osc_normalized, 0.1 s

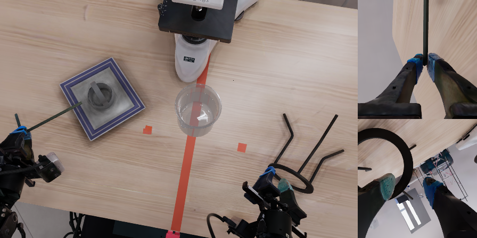R 225 -181 92, 82 -11 -56, 41 80 44, 35. L 234 342 76, 90 16 -41, -37 -22 -90, 5. Camera 130 -3 815, 24 4 -97, 17 -99 0

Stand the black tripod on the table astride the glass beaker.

[0.000, 0.004, -0.001, 0.000, 0.000, 0.000, 0.24, 0.000, 0.000, 0.000, 0.000, 0.000, 0.000, 1.00]
